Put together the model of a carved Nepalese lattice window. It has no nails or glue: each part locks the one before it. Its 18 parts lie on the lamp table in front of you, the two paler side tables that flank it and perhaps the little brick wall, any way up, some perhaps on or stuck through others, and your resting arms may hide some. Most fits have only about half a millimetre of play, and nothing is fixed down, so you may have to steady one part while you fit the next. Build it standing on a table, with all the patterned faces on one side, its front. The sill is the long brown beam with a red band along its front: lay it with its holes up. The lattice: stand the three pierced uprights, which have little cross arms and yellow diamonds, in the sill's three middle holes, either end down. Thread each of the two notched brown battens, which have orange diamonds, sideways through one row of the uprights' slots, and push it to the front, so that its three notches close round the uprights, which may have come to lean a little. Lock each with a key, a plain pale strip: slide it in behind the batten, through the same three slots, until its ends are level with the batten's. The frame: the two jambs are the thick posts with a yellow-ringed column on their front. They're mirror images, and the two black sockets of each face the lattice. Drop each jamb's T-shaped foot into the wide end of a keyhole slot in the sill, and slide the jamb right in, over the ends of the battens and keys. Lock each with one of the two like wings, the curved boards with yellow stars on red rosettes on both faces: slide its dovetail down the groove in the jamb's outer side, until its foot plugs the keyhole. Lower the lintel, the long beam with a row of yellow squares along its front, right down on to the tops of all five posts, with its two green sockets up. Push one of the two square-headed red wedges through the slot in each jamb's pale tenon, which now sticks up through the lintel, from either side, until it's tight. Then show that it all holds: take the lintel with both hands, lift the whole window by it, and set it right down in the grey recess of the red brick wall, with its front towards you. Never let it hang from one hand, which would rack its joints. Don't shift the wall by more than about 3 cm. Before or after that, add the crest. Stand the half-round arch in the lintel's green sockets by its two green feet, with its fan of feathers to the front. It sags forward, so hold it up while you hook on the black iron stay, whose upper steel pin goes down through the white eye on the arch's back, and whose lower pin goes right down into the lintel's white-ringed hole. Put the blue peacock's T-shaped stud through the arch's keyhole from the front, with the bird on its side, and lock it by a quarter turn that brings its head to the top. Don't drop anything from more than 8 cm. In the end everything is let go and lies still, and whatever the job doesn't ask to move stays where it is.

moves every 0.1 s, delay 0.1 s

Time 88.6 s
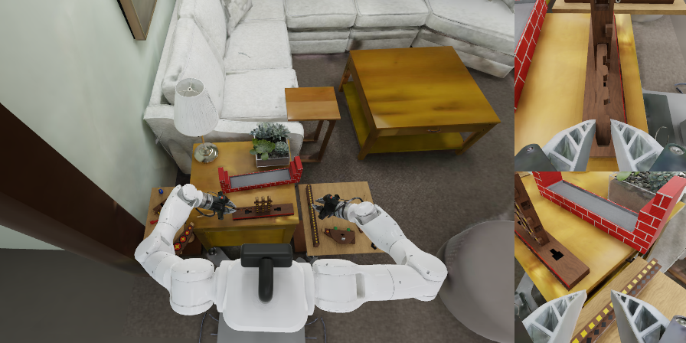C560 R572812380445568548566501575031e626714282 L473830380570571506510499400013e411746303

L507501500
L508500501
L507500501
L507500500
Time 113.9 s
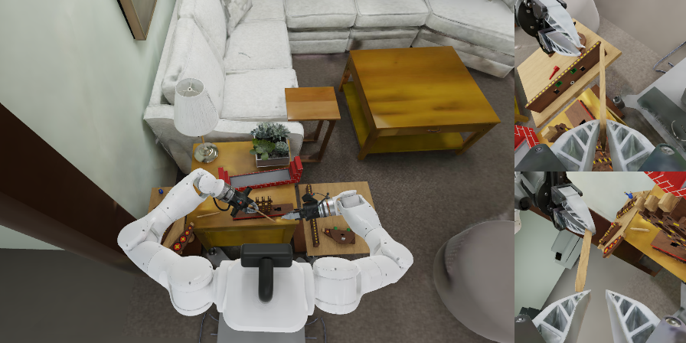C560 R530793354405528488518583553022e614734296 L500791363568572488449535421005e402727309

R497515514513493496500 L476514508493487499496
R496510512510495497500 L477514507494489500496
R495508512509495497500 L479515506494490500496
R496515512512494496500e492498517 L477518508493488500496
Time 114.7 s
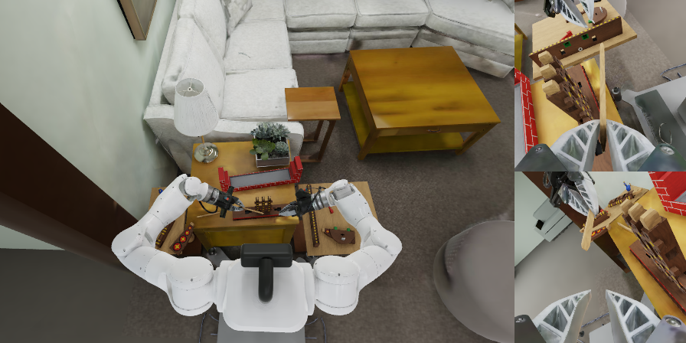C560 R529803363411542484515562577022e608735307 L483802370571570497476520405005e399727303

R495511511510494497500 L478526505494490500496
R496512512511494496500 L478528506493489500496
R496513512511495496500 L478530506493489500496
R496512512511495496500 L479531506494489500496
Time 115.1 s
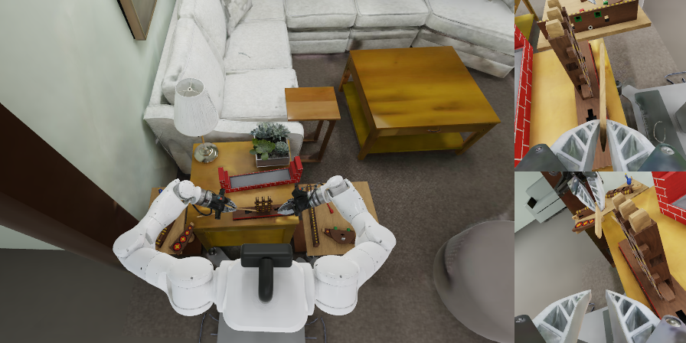C560 R527809367415550483511548587022e604736311 L474813373571570501491511401005e400729302

R497513511510494496500 L480532505494490500496
R497513512510494497500e492496512 L481532505493490500496e510517501
R496516515513493496500e491496513 L487531510495492500496e516519507
R496515517514492495500 L494528514497494499496
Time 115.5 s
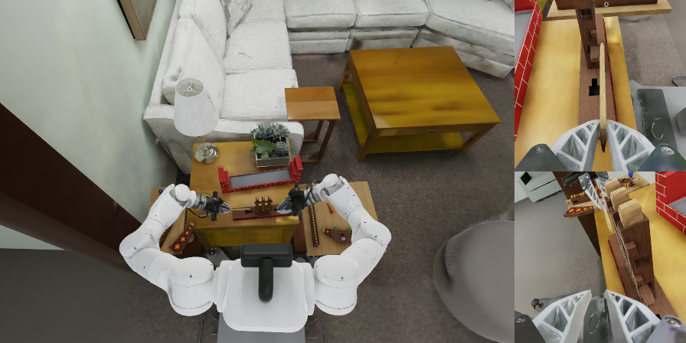C560 R527815372419557485506534594022e601736315 L466825377570571506505503400005e403734303

R496509512510495497500 L499518510498497500496
R496510510509495497500 L501507505
R498513510510494496500 L504501502
R496511510510495496500 L504500500
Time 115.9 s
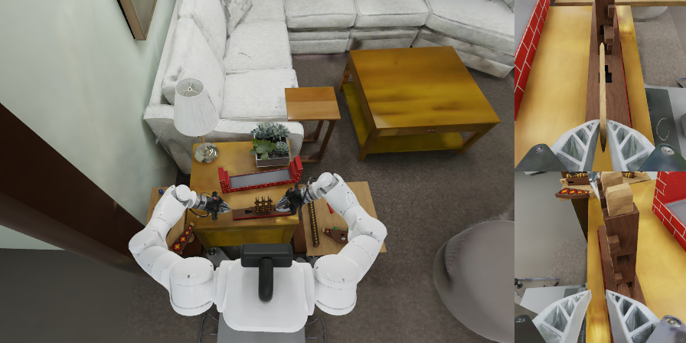C560 R526820377424564488499518598022e599736318 L465831380570571507509501400005e407738306

R497506506506497498500 L503500500
R498505504504497499500 L502500500
R499507505505497498500
R498506505505497498500
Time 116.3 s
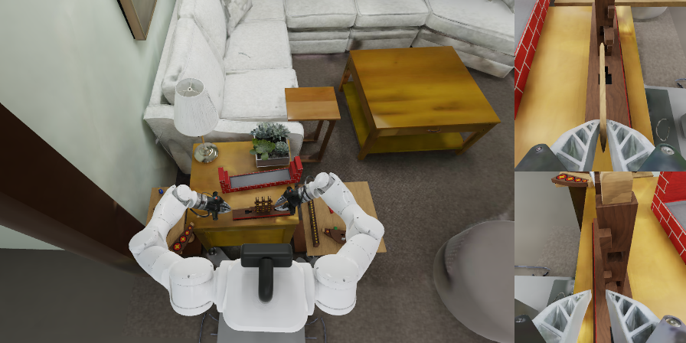C560 R525823380427567490495509599022e597736319 L466831380570571507509501400005e408738306

R498505504504497499500
R499504504504498499500
R499505504503499498500
R499504503503498498500
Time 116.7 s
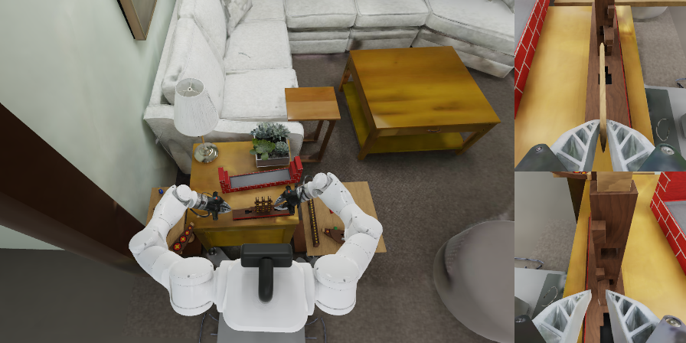C560 R525825381428569492492503600022e596736320 L466831380570571507509501400005e408738307

R499504503504498499500
R500503502
R500502499
R501502499
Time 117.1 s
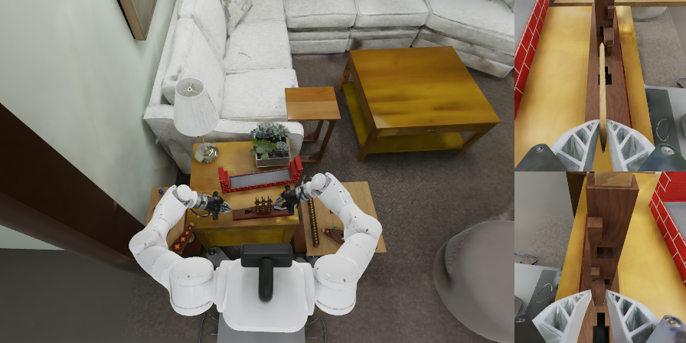C560 R524826383429570494490499600022e595736320 L466831380570571507509501400005e408738307

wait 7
R496505499499499500500
R493508499
R490508499 L500500499499500500496
R493505499
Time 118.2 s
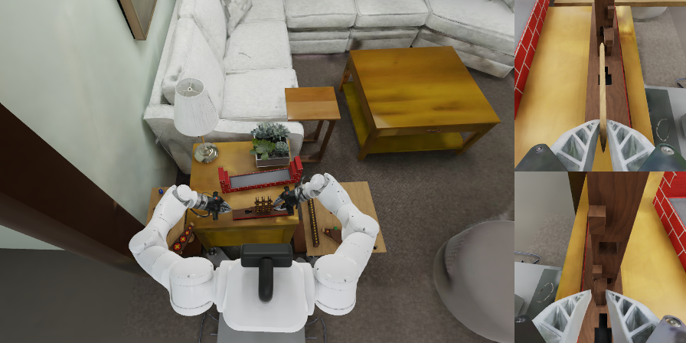C560 R523829382430571493490500599022e594737321 L466831380570571507509501400005e408738307

R495504499
R496504500
R495504499
R495504499
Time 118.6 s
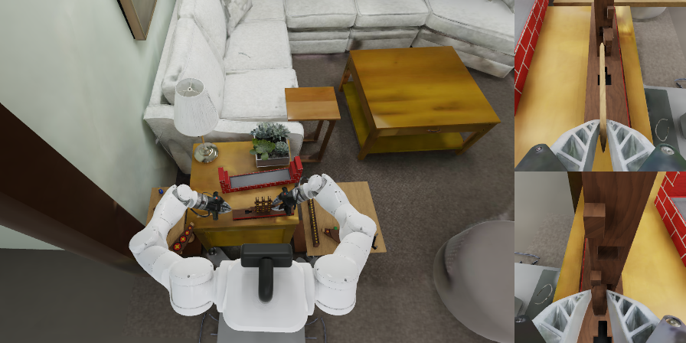C560 R521831382430571493489500599022e592738321 L466831380570571506509500400005e408738307

R496504499
R497503500
R498502500499500499478
R499500500499500499478
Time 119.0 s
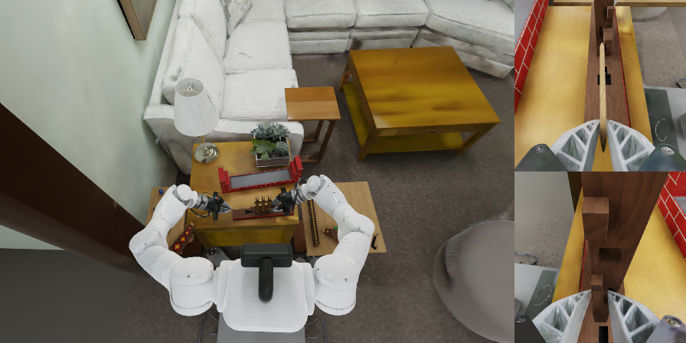C560 R520832382430571492489500599017e591739322 L466831380570571506509500400005e408738307

R499499500500500500489
R500499500500500500489
R501499500500500500489
R501499500
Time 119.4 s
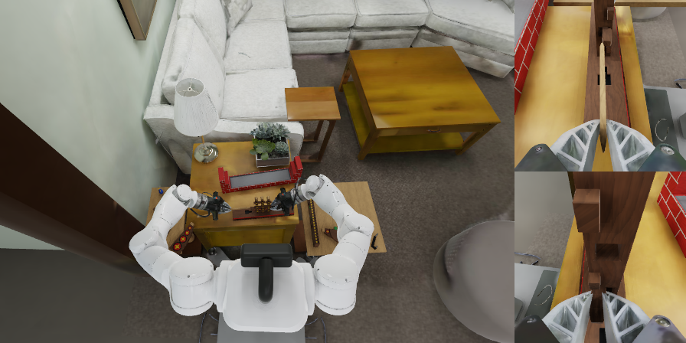C560 R519832382430571492489501599012e590739322 L466831380570571506509500400005e408738307

R500499500
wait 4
L501500501500500500508
hold
L504500500
L507500500
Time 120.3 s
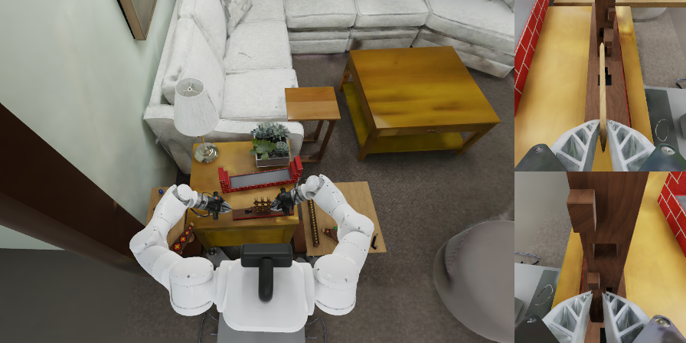C560 R519832381430571492489501599012e591739322 L466831380570571506509500400005e408738307

L507500501
L507500500
L507500501
L506500501
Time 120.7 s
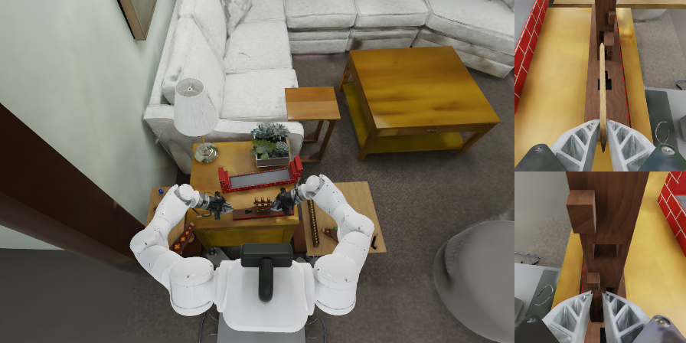C560 R519832381430571492489501599012e591739322 L469831380570571506509500400005e408739307

L506500500
L507500501
L506500501
L506500500
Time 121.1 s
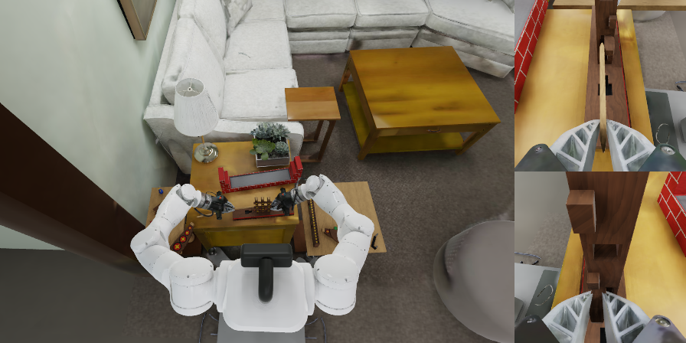C560 R519832381430571492489501599012e591739322 L471831380570571506509500400005e409739307

L508500501
L507500501
L507500501
L507500501
